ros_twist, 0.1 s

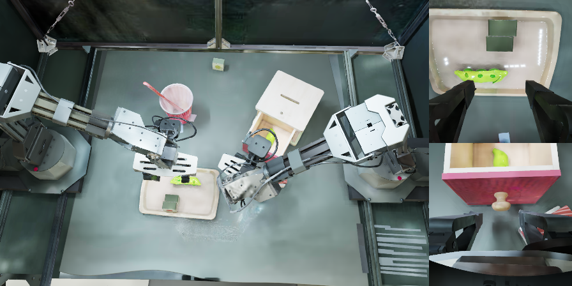R -2 -115 44, 58 -32 -75, -49 -87 -1, 45. L -67 114 93, 0 0 -100, 4 100 0, 56. Camera -317 -21 955, 38 2 -92, 3 -100 -1

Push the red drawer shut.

right_twist: {linear: {x: 0.098, y: -0.061, z: 0.004}, angular: {x: 0.00, y: 0.00, z: 0.00}}
right_gripper: {position: 0.046}
left_twist: {linear: {x: -0.076, y: 0.003, z: -0.101}, angular: {x: 0.00, y: 0.01, z: -0.02}}
left_gripper: {position: 0.058}
